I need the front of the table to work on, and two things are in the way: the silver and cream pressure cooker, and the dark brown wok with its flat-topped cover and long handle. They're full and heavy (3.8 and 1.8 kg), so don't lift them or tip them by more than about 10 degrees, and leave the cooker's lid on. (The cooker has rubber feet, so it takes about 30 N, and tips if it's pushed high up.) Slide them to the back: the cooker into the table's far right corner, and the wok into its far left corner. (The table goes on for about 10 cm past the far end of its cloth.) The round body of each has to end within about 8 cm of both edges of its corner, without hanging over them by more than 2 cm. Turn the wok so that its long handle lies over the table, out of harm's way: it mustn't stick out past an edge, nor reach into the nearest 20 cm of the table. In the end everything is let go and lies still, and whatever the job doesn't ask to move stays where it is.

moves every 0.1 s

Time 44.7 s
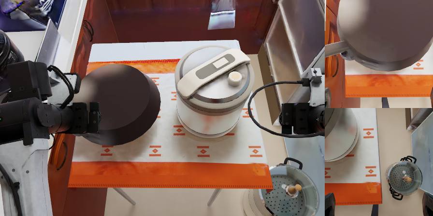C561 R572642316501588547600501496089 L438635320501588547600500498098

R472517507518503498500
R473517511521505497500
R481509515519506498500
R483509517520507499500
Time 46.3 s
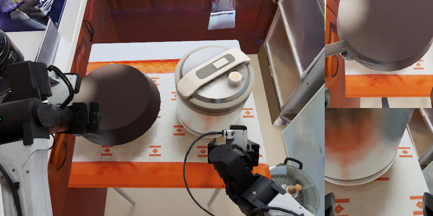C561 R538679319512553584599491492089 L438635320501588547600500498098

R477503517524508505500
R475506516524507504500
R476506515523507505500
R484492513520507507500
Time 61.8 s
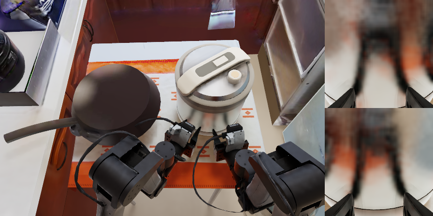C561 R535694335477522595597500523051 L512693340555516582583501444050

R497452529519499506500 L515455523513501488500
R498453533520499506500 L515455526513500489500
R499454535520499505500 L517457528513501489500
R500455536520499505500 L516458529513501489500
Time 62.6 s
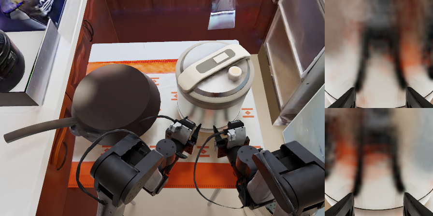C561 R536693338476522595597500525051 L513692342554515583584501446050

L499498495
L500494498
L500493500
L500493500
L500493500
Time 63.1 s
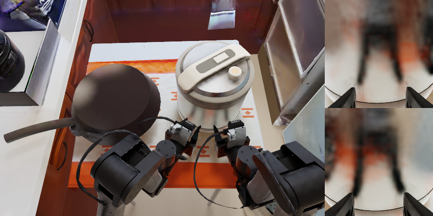C561 R536692338477521595597500524051 L512693341554516583584501445050

L500493500
L500496500
hold
hold
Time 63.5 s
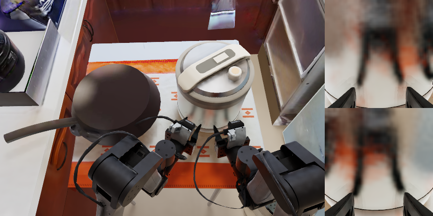C561 R536692338477521595597500524051 L513691341554514583584501445050

L499502499
R502502501 L502506502
R504505502499499499500 L505510505498501500500
R503504505 L506509508
R501505506 L507509509
R499499509501499500500 L507504509500501499500
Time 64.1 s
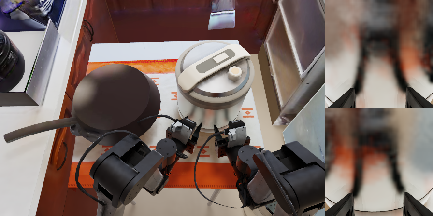C561 R536692338477521595597500524051 L513691342554514583584501445050

R498493511503499501500 L507500508501501498500
R498483514507499502500 L508489510504501496500
R497471518512499503500 L510477513508501493500
R497464521515499504500 L511471516510500491500
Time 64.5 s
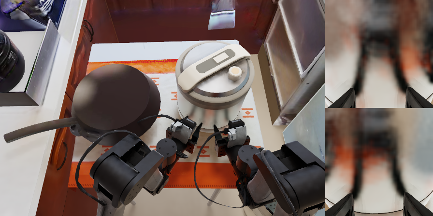C561 R536692339476520595597501524051 L513691342554513583584501445050

R497457524518500504500 L512463519512500490500
R497458526518500504500 L513464520512500490500
R498458527518500504500 L513464522512500490500
R499459529518500504500 L514464523512501490500
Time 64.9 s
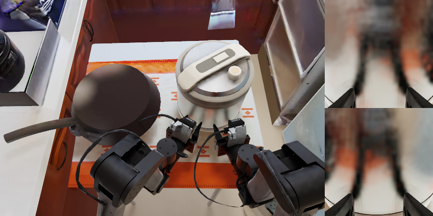C561 R536691339475520595597501525051 L513691343553513584584501446050

R499460530518499504500 L514465523512501490500
R499461530517499503500 L514465524512501490500
R500500500500500500500 L500500500500500500500
R500500500
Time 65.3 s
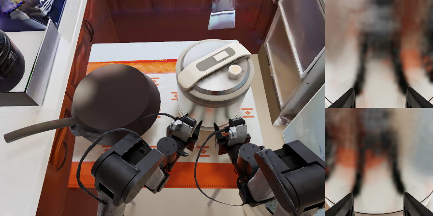C561 R536691340475520595597501525051 L514690344553512584584501446050

R499498496 L498500495
R498496498 L498500495
R499501498 L499499496
R501504499 L501495499
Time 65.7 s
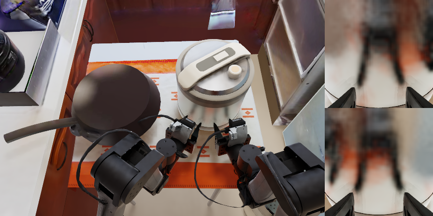C561 R536689339475518595597501525051 L513692343553514584584501446050

R501505500 L501495500
R501505500 L501495501
R501505500 L501496500
R501505500 L501496500
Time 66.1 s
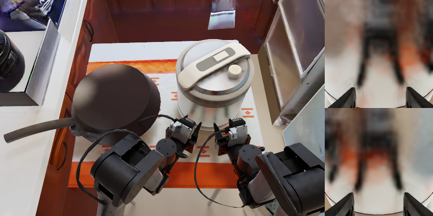C561 R536689339475518595597501525051 L513691343553513584584501446050

R501505500 L501497500
R501504500 L500498501
R501504500
R501503500
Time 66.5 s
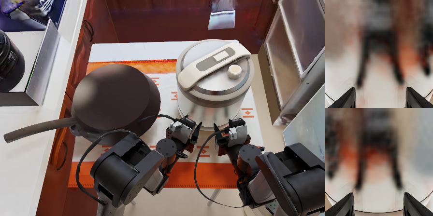C561 R536690339475519595597501525051 L513690343554512584584501446050

R501502500
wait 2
R502498496 L498495496
R503494492501500500500 L496489492
R505486490 L494475490
R506475491503499500500 L495468490498500501500
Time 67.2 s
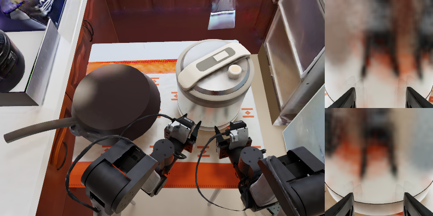C561 R537689336475520595597501525051 L512683341554508584584500446050

R505470493503498501511 L497465492496500503511
R504475493501497500511 L498470494493500505511
R502488493498496499507 L499486496491500507506
R501490493496496498507 L501489499490500507507
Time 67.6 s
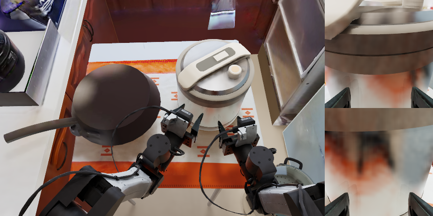C561 R539679335475514596597502525062 L511665339554505584584500446062

R502486493496496498507 L503486500490500507507
R502474493498495498512 L503485500491500506511
R503465495499494498508 L502485500492500505508
R501470497498494497512 L502499501492500505511
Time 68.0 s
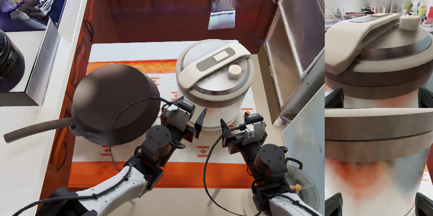C561 R541668334473512596596502527076 L512656339554508584584500446075

R499480497496494497508 L501511501492500505507
R497492497495495497505 L501514501493500504500
R498495497495496497500 L502510501495500503500
R498490498498496498500 L502506501497500501500
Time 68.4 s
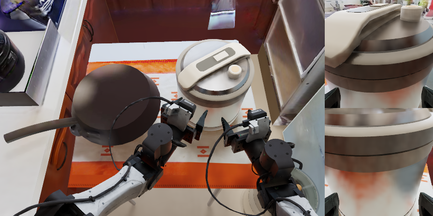C561 R542665333471517594596502529081 L511658339554514583584501446080

R499484499501497499507 L502503502498500501507
R498482500502497499507 L502501502499500500507
R498481500503497499500 L502501501
R499479500503497499500 L501502501
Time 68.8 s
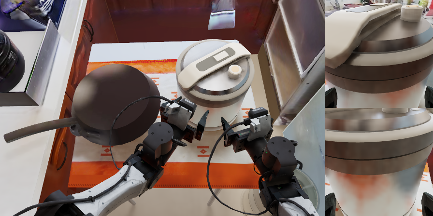C561 R542663333470518594595502530088 L512658339554514583584500446087

R499480500504497499500 L501503501
R498483500504497499500 L501503501
R497486500503497499500 L501502501
R497487501503498499500 L500501500
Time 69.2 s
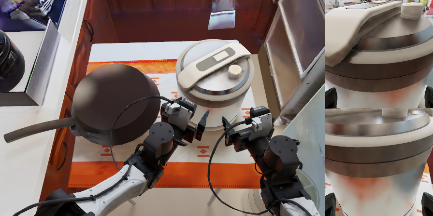C561 R542662332469519593595503531088 L512659339554515583584500446087

R498486501504498499500
R498485501505498499500
R498486501504498499500
R499490500503499499500
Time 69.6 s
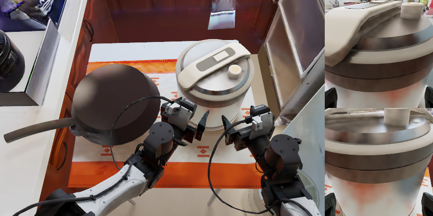C561 R542660333468517593595501532088 L512659339554515583584500446087

R500495500
hold
R500503500
R500503500
R500503500
R500502500
R500502500
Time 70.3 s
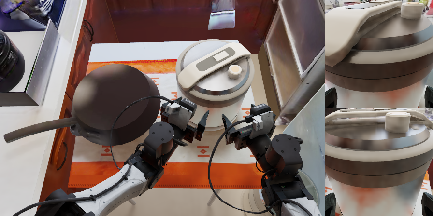C561 R542658333468515593594500533088 L512659339554515583584500446087

hold
hold
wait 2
L503507509
L507514518
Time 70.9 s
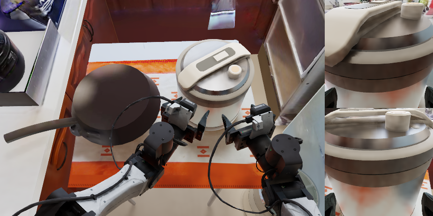C561 R542658333468516593594500533088 L513660340554516583584500446087

L509513521
L509505519
L506488515504500497500
L506480513506500496500
